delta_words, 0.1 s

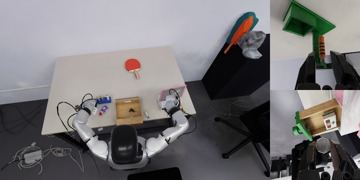R 300 925 446, 51 85 13, 4 -18 98, 22. L -413 977 456, -63 76 16, -26 -1 -97, 23. Camera 1051, -1 84 54, 100 1 0

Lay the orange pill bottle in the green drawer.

R right 6 down 6 away 4 tipnear 1 ccw 1 tipright 2 close 22 L right 0 open 1
